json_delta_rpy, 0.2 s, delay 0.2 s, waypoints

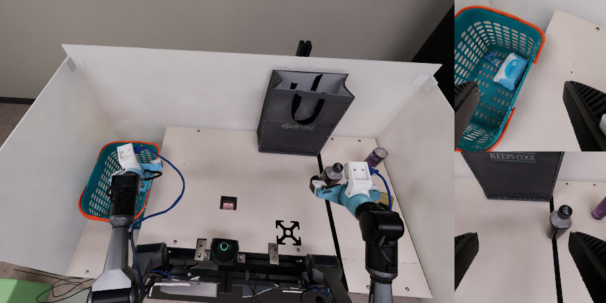R 204 -284 469, 77 1 -64, 3 -100 2, 94. L 261 356 369, 64 21 -74, 37 -93 7, 86. Camera -152 38 1113, 56 2 -83, 6 -100 2

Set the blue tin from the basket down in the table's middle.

{"left": {"position": {"x": 63.0, "y": 78.4, "z": -105.4}, "rotation": {"roll": -4.3, "pitch": 6.0, "yaw": 19.5}, "grip": 0.79}}
